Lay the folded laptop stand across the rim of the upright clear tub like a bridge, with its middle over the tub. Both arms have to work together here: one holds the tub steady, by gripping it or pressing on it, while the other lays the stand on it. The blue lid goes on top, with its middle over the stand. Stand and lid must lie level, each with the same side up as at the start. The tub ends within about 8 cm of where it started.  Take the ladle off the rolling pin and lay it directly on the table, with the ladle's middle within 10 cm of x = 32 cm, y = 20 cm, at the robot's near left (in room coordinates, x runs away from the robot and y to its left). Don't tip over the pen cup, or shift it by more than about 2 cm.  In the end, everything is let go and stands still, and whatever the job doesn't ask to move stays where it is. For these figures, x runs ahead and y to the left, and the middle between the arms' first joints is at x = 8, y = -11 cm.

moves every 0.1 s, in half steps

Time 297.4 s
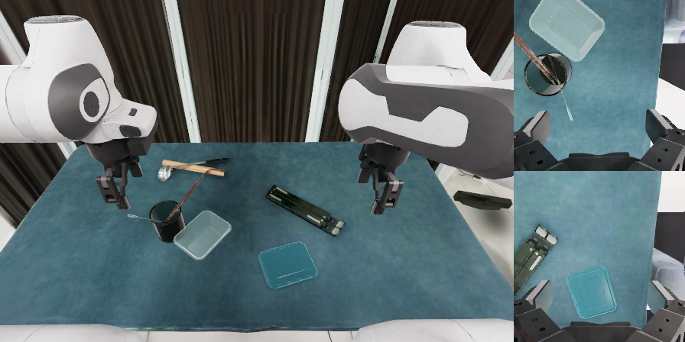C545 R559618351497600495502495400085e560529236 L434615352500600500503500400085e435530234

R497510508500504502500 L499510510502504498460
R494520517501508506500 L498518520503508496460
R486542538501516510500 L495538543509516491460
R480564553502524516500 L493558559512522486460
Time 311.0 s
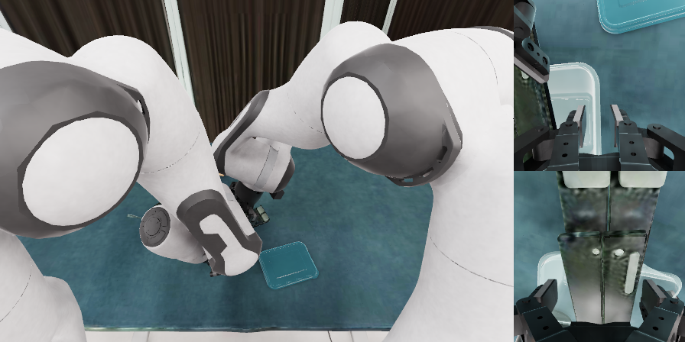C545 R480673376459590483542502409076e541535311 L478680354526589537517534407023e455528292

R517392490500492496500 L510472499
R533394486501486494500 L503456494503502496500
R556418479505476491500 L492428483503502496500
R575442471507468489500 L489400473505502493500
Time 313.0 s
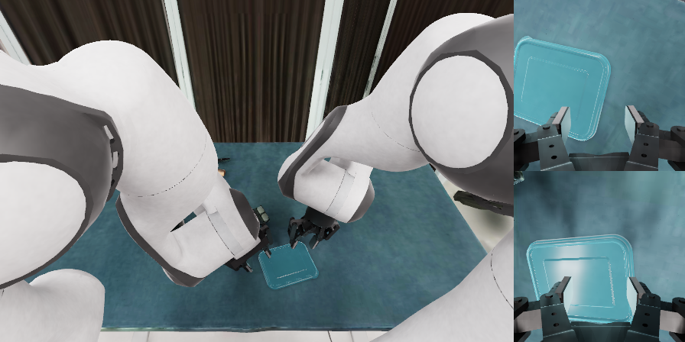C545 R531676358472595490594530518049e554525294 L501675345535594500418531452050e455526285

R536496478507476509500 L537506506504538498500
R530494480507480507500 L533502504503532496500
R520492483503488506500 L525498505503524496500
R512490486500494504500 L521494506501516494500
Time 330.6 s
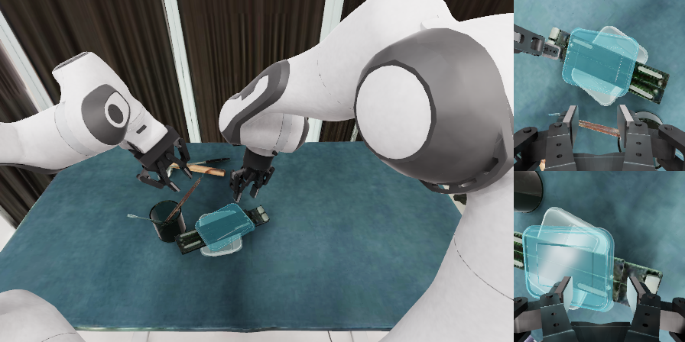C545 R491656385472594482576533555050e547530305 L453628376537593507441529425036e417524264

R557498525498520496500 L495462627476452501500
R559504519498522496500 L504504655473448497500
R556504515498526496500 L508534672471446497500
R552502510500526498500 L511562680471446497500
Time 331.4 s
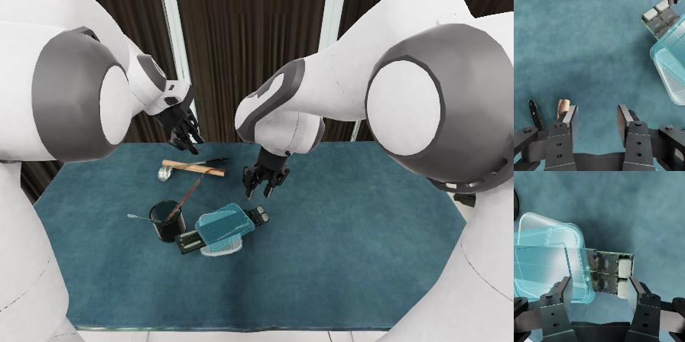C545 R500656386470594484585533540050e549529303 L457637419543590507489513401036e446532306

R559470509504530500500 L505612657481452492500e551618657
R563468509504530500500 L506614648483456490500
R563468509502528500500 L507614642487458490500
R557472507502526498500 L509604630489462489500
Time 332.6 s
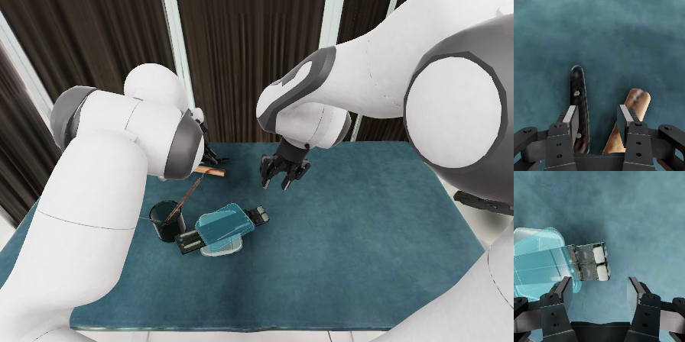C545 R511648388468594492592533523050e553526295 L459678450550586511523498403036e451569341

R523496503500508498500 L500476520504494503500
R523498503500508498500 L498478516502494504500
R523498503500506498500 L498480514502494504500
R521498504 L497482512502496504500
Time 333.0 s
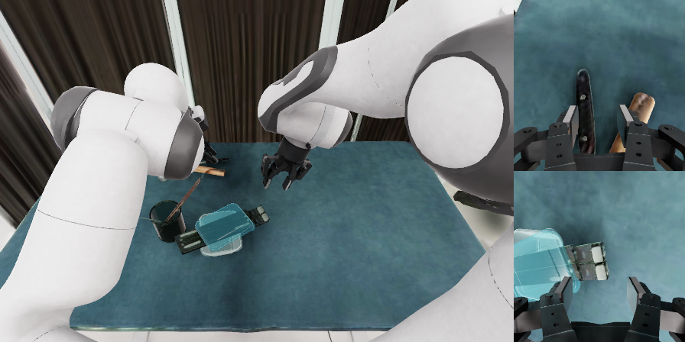C545 R512648388468594492592533521050e553526294 L460676452549586512525499403036e451569341

R517498504 L497486506
R510498503 L496492500
L498496496
L497496492
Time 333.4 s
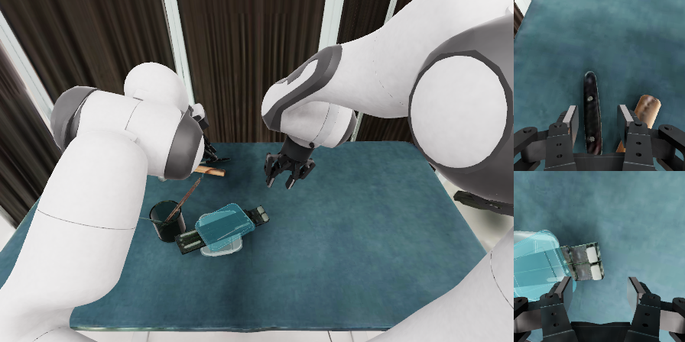C545 R514647388468595493592533520050e554525294 L460675454549586513526500403036e451569341

L499496492
L499498492
L499498492
L501500492
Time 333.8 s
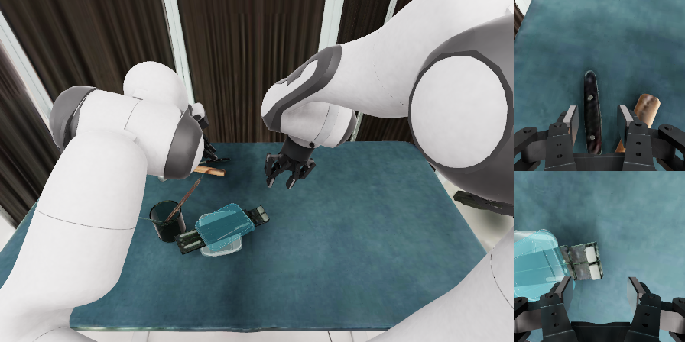C545 R514647388469595493593532520050e554525294 L459675453548587513525501403036e451568341

L501502492
L501502494
hold
hold
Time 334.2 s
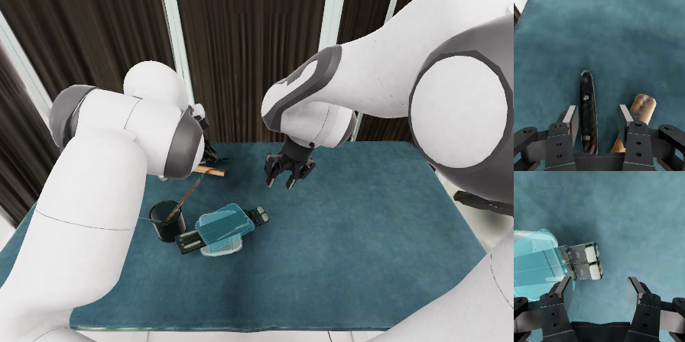C545 R514647388469595493593532520050e554525294 L460675452548587513525500403036e452568340

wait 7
L507510511500494500500
L517520522500488500500
L519536524500486498500
L519554524500486498500
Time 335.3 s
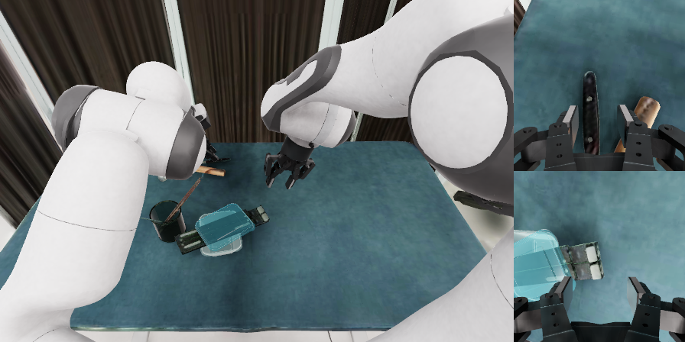C545 R514647388469595493593532520050e554525294 L460676453547587514529500404036e453568340

L515560522500490496500
L511560521502492496500
L509544521502496496500
L509528523
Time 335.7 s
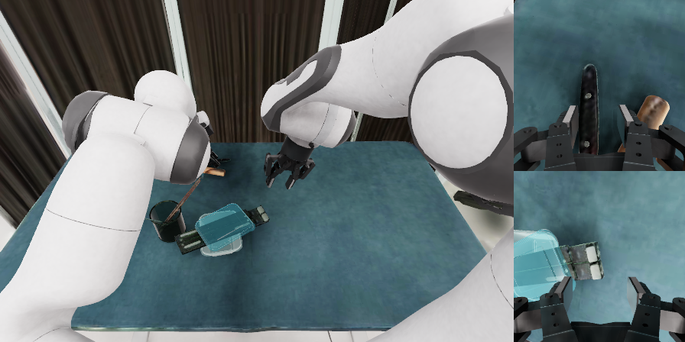C545 R514647388469595493593532520050e554525294 L461683453545588515531500405036e454571341

L509514523
L509508525503498496500
L509508523503498494500
L507510521501498494500
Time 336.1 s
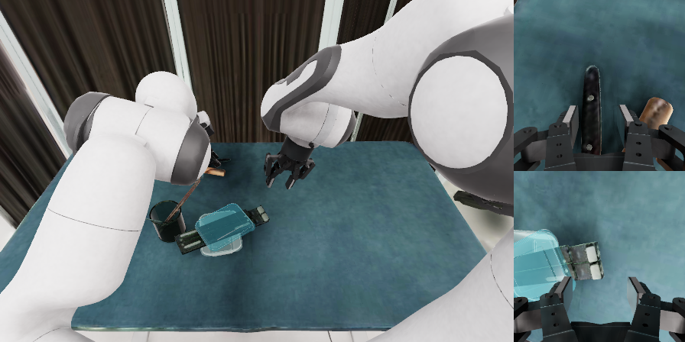C545 R514647388469595493593532520050e554525294 L461683454546588516532500405036e454572342

L506512517502498496464
L502512514502498496464
L501506508500498498467
L500500504500500498476
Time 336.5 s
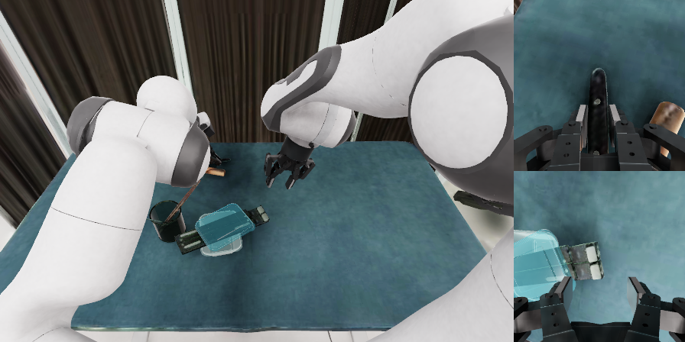C545 R514647388469595493593532520050e554525294 L462685456547587517532500405018e453575343

L500498500500500500482
L502498498500500500482
L502488496500500500482
L502480496
L502456496
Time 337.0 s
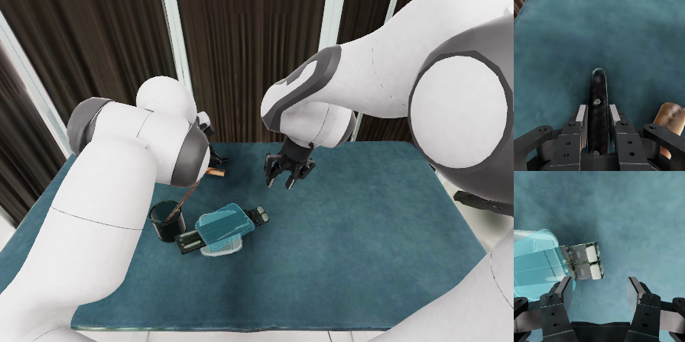C545 R514648388469595493593532520050e554525294 L462684457547586517532501405018e453575343

L502434496
L499410492
L499396488
L495408478494502503490
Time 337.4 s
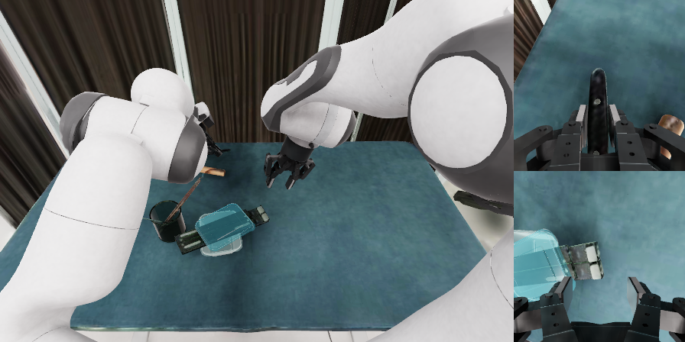C545 R514648388469595493593532520050e554525294 L462675460548585520533503406018e452571342

L495424472492502503490
L496452468492502503490
L496476464492502503490
L496488464493502505490
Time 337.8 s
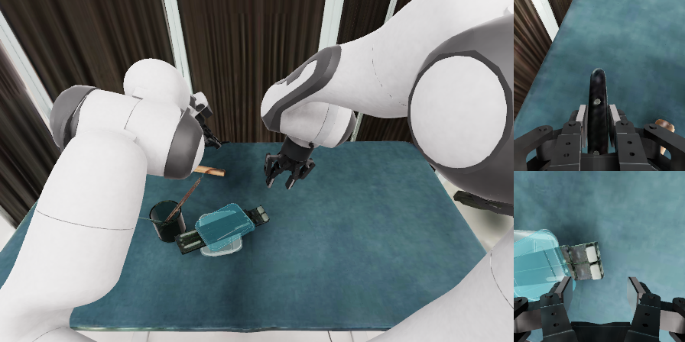C545 R514648388469595493593532520050e554525294 L462668460549585520534502406018e452568340

L496494464493502505490
L496492466493504505490
L496488468493504505490
L497488472495502505490
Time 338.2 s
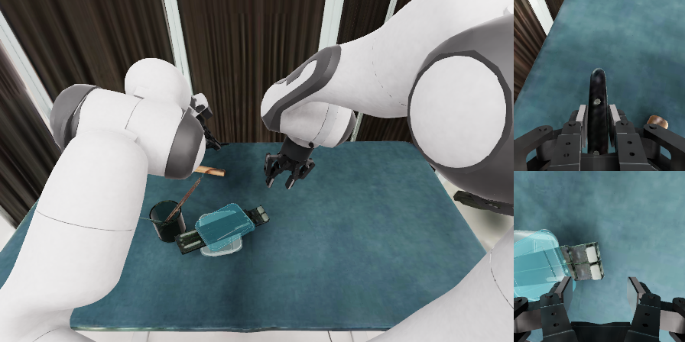C545 R514648388469595493593532520050e554525294 L462668458548586517533501405018e452567340

L498488480
L498494486
L499500492
hold
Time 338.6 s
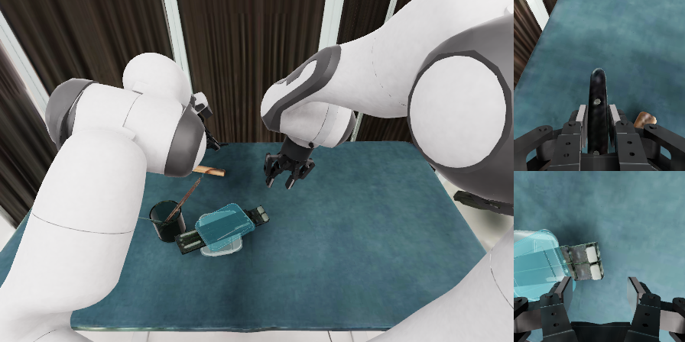C545 R514648388469595493593532520050e554525294 L462666456547587516533500405018e453565338

L498504502
L501502506
L501502506
L501502506
L501502506
L501502506
L501502506
L501502506
L501502506
L501502506
L501502506
L501502506
L500504504
L498504504
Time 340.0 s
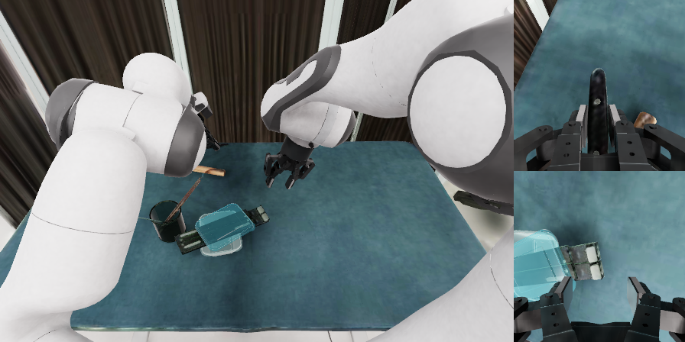C545 R514648388469595493593532520050e554525294 L462666456547587516533500405018e453565338

L498504502
hold
hold
hold
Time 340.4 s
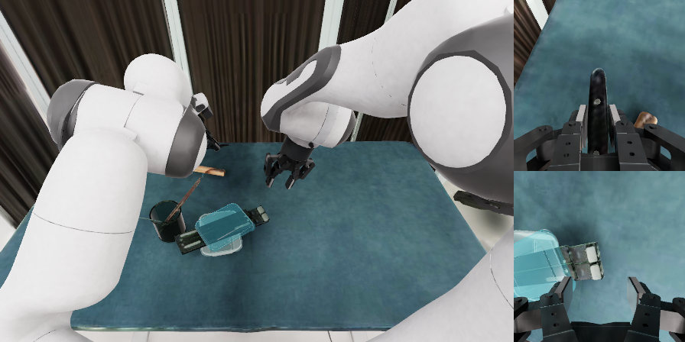C545 R514648388469595493593532520050e554525294 L462667456547587516532500405018e453565338

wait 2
L486488484500502498490
L476476467500506498490
L460460438500510498490
L449442409498512498490
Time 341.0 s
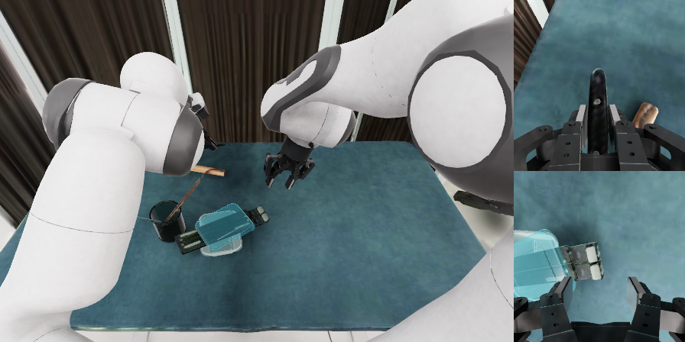C545 R514648388469595493593532520050e554525294 L458666455546587516530502405018e452563337

L439422374498516498490
L436410349498518496490
L439404328498520496490
L445406313496522497490
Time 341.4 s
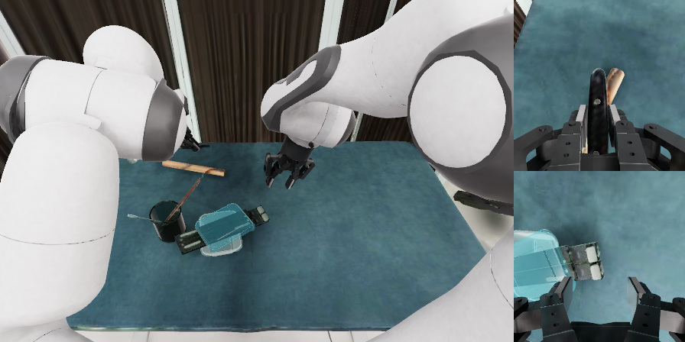C545 R514648388469595493593532520050e554525294 L446655441546588512522502403018e448550329

L456412304496522497490
L464420301497522494490
L474428296497522494490
L481432293497522492490
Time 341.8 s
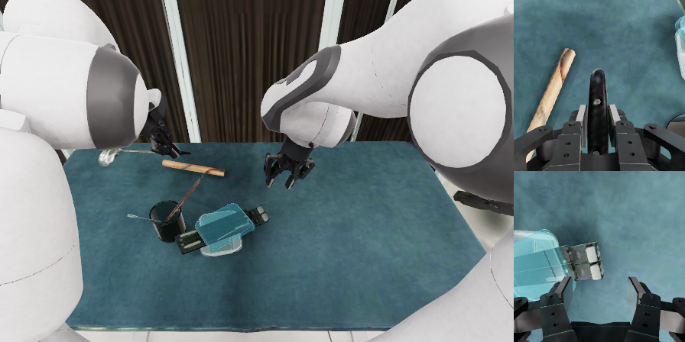C545 R514648388469595493593532520050e554525294 L436645418545589506512501401018e442536313

L493440289499524492490
L501444288499524492490
L513454287501524492490
L519462288503522492490
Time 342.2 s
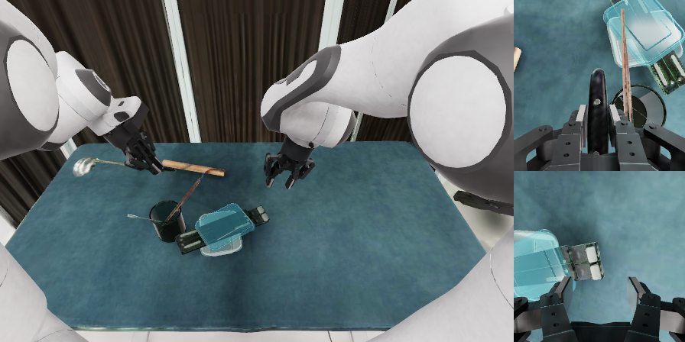C545 R514648388469595493593532520050e554525294 L431638392545589498500498400018e432526292

L525476292503522492490
L530490293505520491490e416494286
L529514301505520493490e436506302
L527536307507520495490
